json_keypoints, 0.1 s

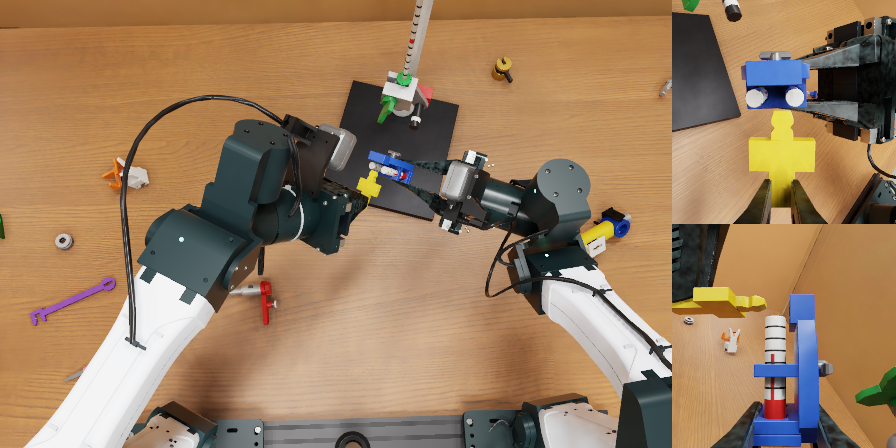R 325 -55 264, 39 92 -3, 84 -34 42, 25. L 276 8 291, 33 -72 -61, -56 -67 49, 11. Camera 34 43 928, 32 -1 -95, -3 -100 0
{"right": {"points": [278.6, -165.9, 266.9, 306.4, -47.7, 254.4, 343.9, -62.9, 273.1]}, "left": {"points": [236.2, 94.9, 364.1, 267.6, -2.0, 299.0, 284.9, 18.5, 284.0]}}

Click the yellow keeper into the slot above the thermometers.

{"right": {"points": [278.6, -165.9, 266.8, 316.8, -51.9, 259.4, 333.6, -58.7, 267.8]}, "left": {"points": [241.2, 91.0, 364.6, 275.8, -1.9, 296.3, 286.8, 11.5, 286.4]}}
